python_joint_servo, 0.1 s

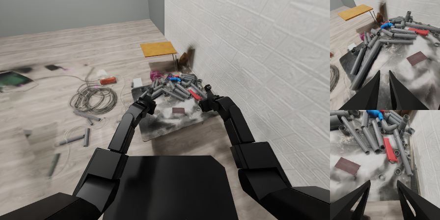R joints -11 14 6 -83 -10 17 54, 594 -225 99, 59 14 -79, 35 -93 10, 60. L joints 8 -6 -14 86 3 -14 -39, 590 95 117, 73 -32 -61, -46 -89 -8, 20. Torso joints 260. Base. Camera 219 24 640, 52 -1 -86, -1 -100 0
right.servo_j([-0.195, 0.244, 0.104, -1.440, -0.172, 0.295, 0.939])
right.gripper.move(0.060)
left.servo_j([0.139, -0.099, -0.241, 1.497, 0.053, -0.247, -0.673])
left.gripper.move(0.020)
torso.move(0.260)
base.move(0.000, 0.000, 0.000)

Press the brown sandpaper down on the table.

right.servo_j([-0.228, 0.258, 0.124, -1.396, -0.204, 0.355, 0.974])
right.gripper.move(0.052)
left.servo_j([0.160, -0.086, -0.281, 1.461, 0.061, -0.296, -0.675])
left.gripper.move(0.003)
